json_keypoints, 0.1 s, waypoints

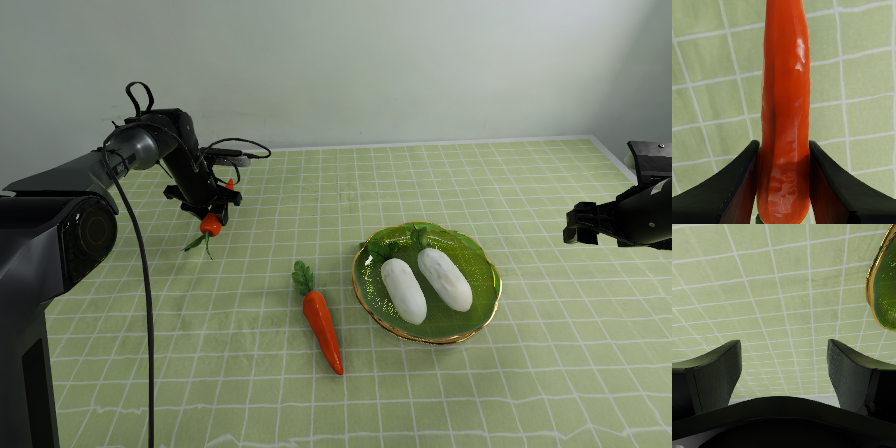R 323 -343 168, 48 -7 -88, 14 99 0, 63. L 497 273 60, 14 -2 -99, -18 -98 -1, 30. Camera -2 16 535, 70 2 -71, -1 -100 -4
{"right": {"points": [265.6, -333.8, 273.4, 316.7, -383.8, 168.4, 328.8, -301.3, 168.1]}, "left": {"points": [479.4, 275.7, 178.4, 492.3, 249.0, 59.5, 501.0, 297.7, 59.8]}}

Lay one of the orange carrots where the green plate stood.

{"right": {"points": [266.1, -333.5, 273.5, 317.2, -383.5, 168.4, 329.2, -300.7, 168.2]}, "left": {"points": [502.6, 278.5, 156.7, 522.0, 267.7, 38.4, 520.5, 287.7, 38.0]}}
